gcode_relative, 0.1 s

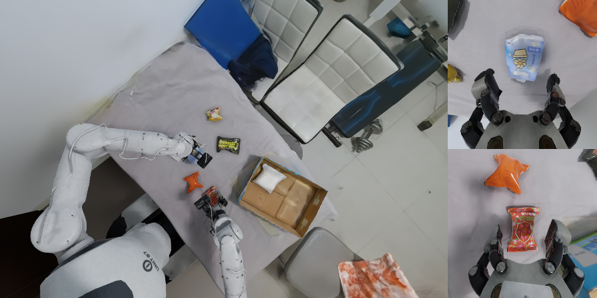R 350 4 66, 6 59 -81, 100 -1 7, 92. L 407 263 62, 0 0 -100, -98 -22 0, 97. Camera 498 86 1146, 5 7 -100, 78 -62 -1

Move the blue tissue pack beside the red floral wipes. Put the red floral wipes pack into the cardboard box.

T1 G91 G1 X-0.8 Y0.1 Z-4.3 A0.0 B0.0 C0.0 S91.2
T2 G91 G1 X-0.6 Y-0.1 Z-5.1 A0.0 B0.0 C0.0 S98.1
